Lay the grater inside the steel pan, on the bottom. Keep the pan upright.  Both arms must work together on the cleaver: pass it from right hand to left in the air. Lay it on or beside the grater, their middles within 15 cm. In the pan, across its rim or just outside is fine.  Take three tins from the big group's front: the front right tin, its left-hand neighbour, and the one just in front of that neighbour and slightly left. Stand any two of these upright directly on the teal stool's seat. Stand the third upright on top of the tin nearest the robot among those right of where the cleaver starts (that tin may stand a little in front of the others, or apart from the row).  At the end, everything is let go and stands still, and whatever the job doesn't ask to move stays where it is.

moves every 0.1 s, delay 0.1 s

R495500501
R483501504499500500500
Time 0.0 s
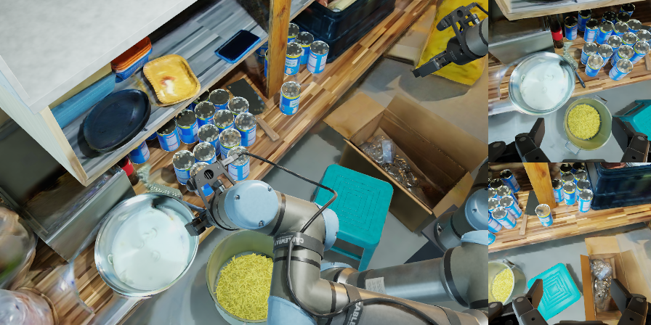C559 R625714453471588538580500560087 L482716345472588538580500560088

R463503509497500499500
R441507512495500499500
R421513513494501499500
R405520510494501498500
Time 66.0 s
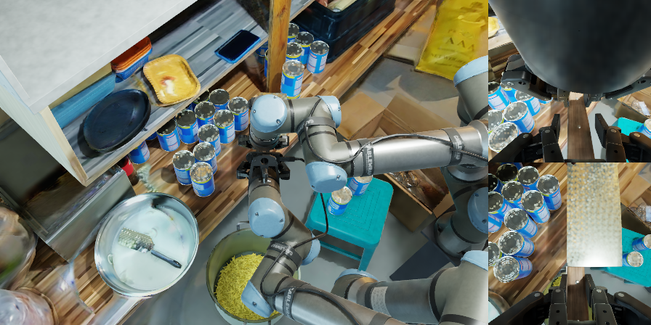C559 R514748409501594534600499497026 L513748401503555584600499497050

L500502501
L500502501
L500502502
L500502502
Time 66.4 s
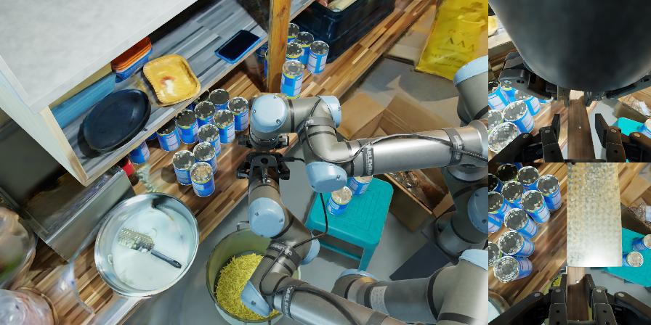C559 R514748409501594534600499497026 L513748401503555584600499497050

L500502502
hold
L500501501
L500502501
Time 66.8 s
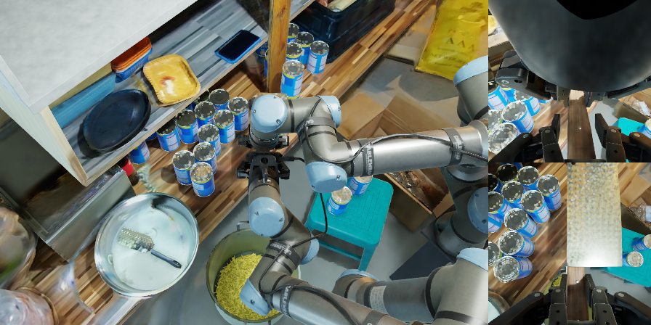C559 R514748409501594534600499497026 L513749402503555584600499497050

L501503502
L501503502
L501501501500500501460
L500500500500500501460
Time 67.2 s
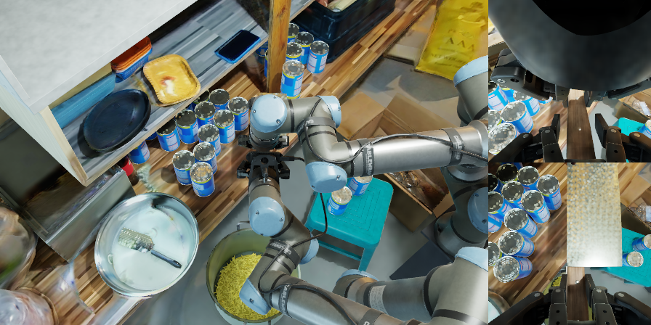C559 R514748409501594534600499497026 L514750402503555584600499497049

L500500500500500501460
L500500500500500500467
L500500500500500500470
L500500500500500500470
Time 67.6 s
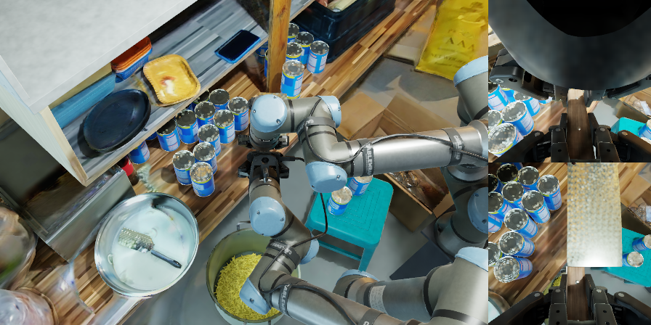C559 R514748409501594534600500497026 L514750402502555584600500497030

L500500500500500500470
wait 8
R500500499500500500523
R500500499500500500523
R500500500500500500523
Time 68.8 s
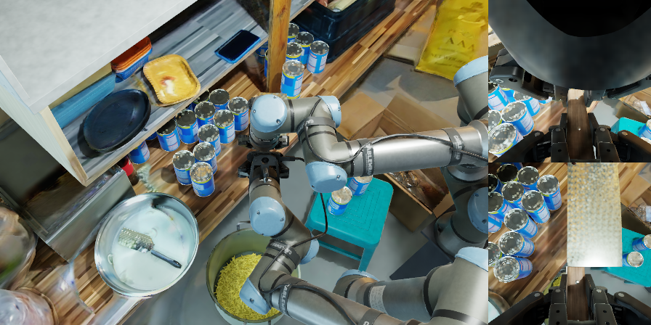C559 R514748409501594534600499497030 L514750402502555584600500497030

R500500500500500500517
R500500500500500500505
hold
hold
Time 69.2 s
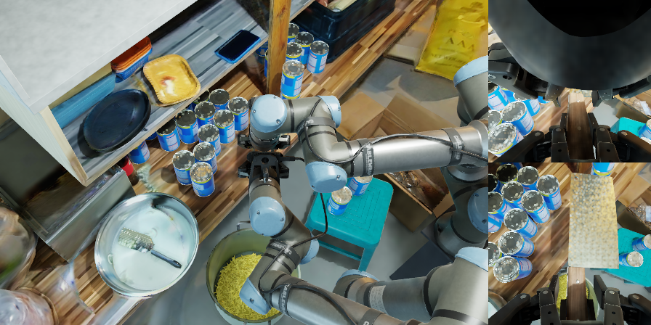C559 R514748409501594534600499497049 L514750402502555584600500497030

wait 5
R500489501
R500479503
R501468515
R502464527
R502463538
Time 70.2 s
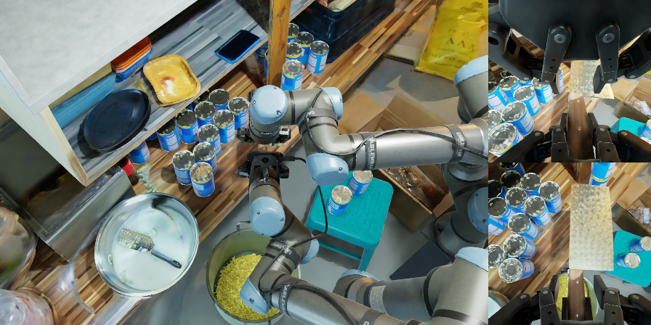C559 R514740412501594534600499497049 L514750402502555584600500497030

R501466541
R501474536
R500480529
R500490515
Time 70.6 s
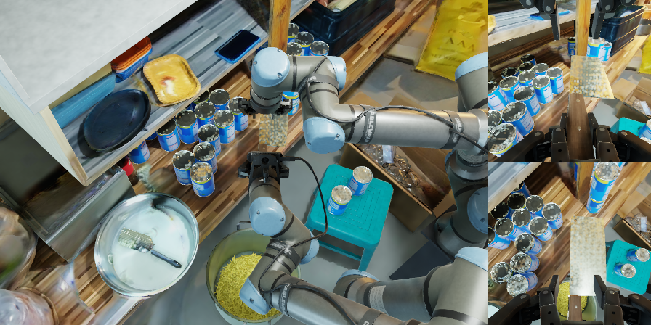C559 R514728425501594534600500497049 L514750402502555584600500497030

R500496507
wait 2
L495502499
L481509495499499500490
L460518488498498499490
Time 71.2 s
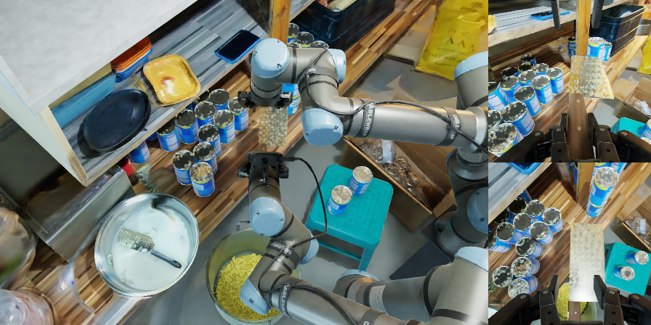C559 R514727427501594534600499497049 L513750402502555584600500497030

L441528480497496498490
L426533470497495497490
L416538459498494497490
L410539448500493497490
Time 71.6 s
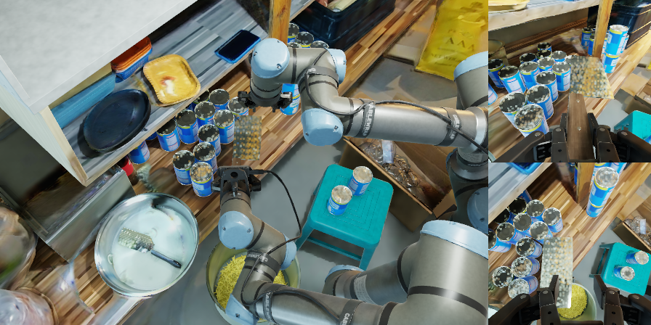C559 R514727427501594534600499497049 L491760394499557582600498502030

L409540437503492497490
L413539428505490497490
L419537420507489498490
L429533417508488500490
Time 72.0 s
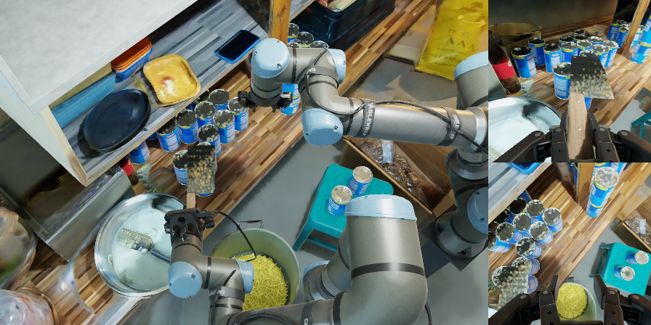C559 R514727427501594534600499497049 L458775370492554584599494513030

L439529417509488501490
L451525423508488502490
L462520433507490502490
L474515448505492502490
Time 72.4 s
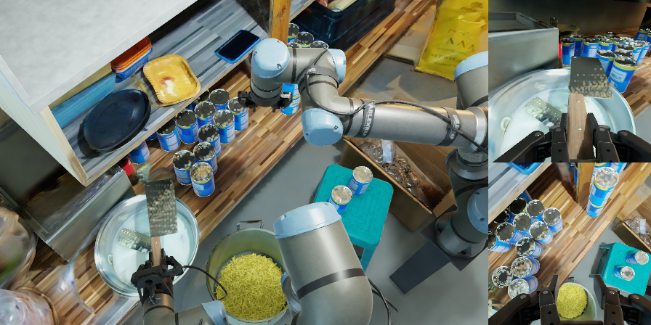C559 R514727427501594534600499497049 L437785341479545587596493527030

L484509467504495501490
L493504485502497500490
L498501497
hold
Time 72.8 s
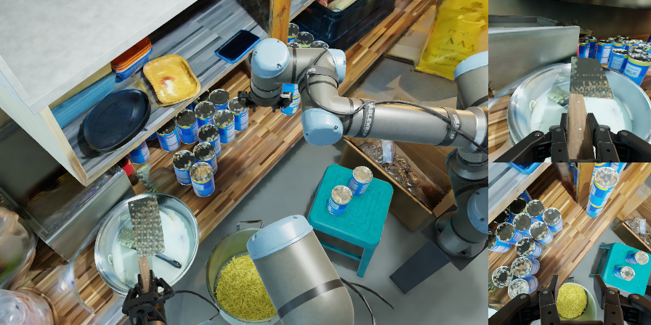C559 R514727427501594534600499497049 L431788330473541587594493533030

hold
hold
hold
L501504501496500499490
L501508500492500497490
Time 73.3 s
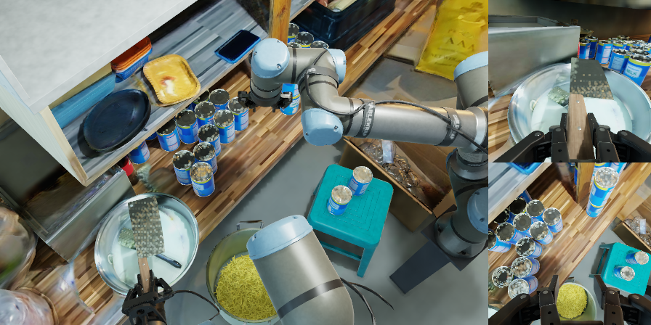C559 R514727427501594534600499497049 L431788330473542587594493533030

L501512500488500496490
L500512500487500495490
L500512500487501496490
L499511500487501496490
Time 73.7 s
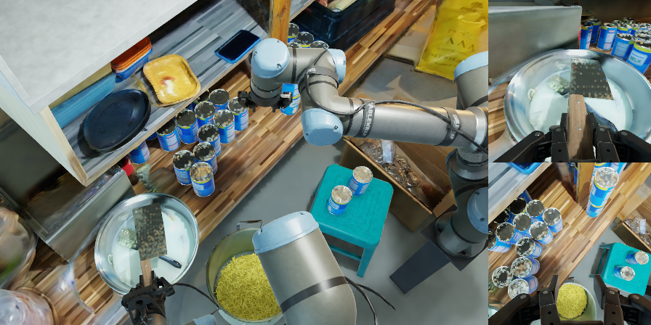C559 R514727427501594534600499497049 L432793330475555580594492534030

L499509499490500497490
L499506500493500498490
L500504499496500499490
L499504500497500500490
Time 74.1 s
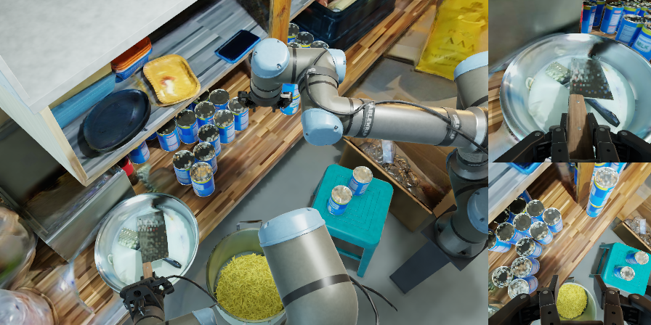C559 R514727427501594534600499497049 L432796330478564573594493534030

L499504499497500499490
L499505499
L500503499498500499516
L500502500499500500516
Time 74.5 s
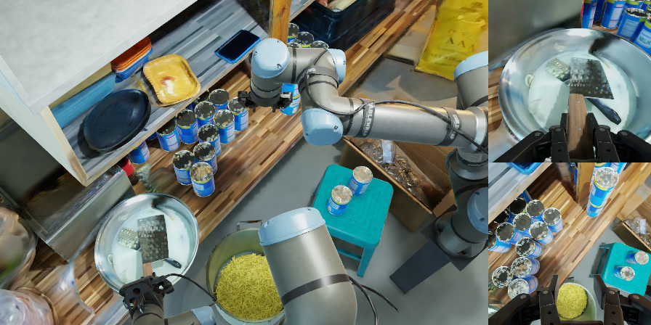C559 R514727427501594534600499497049 L431797330479567571594493534030

L500500500499500500516
L500500500500500500510
hold
hold
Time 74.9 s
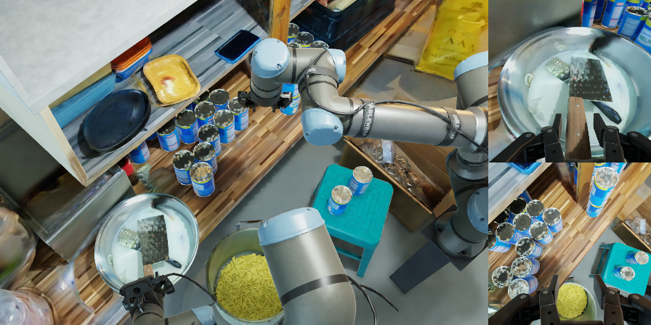C559 R514727428501594534600499497049 L431798330479567571594493535046

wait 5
L500489499
L500478499
L503462491
L506456484
L508451476
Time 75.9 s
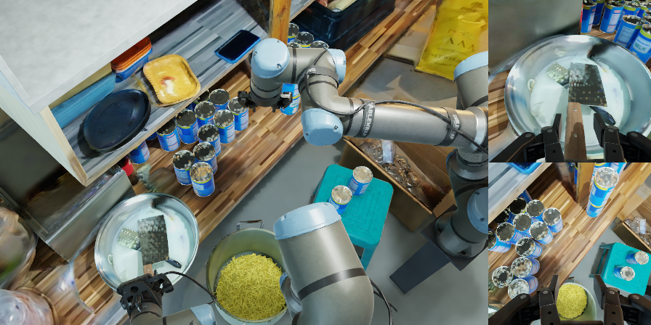C559 R514727428501594534600499497049 L432789329479567571593492535046

L508452475
L507460477
L506468482
L503484491
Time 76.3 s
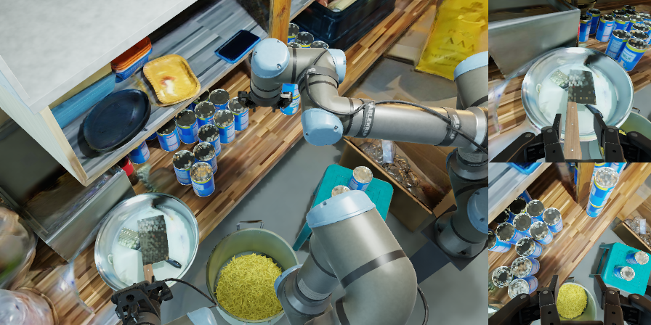C559 R514727428501594534600499497049 L435773320479567571593492535046

L501493496
hold
hold
hold
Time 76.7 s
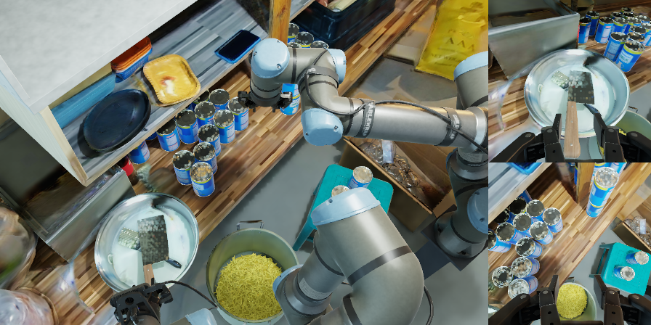C559 R514727428501594534600499497049 L435770318479567571593493535046

hold
hold
hold
hold
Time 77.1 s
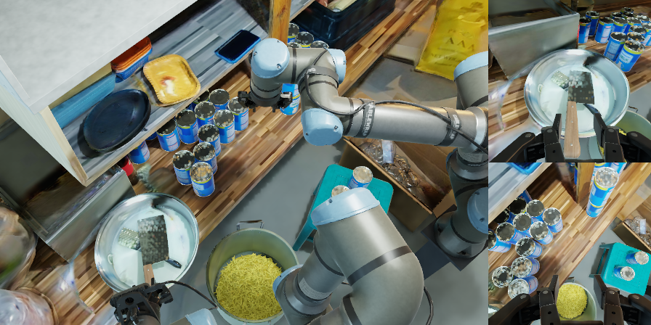C559 R514727428501594534600499497049 L435770318479567571593493535046

hold
hold
hold
hold
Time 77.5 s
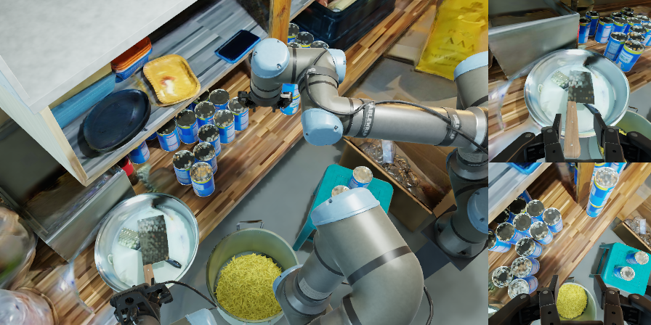C559 R514727428501594534600499497049 L435770318479567571593493535046

hold
hold
hold
hold
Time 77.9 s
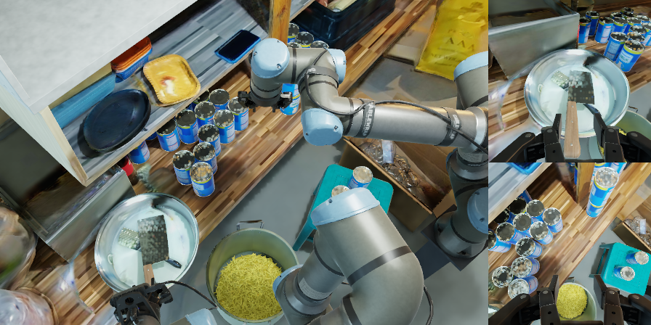C559 R514727428501594534600499497049 L435770318479567571593493535046

done
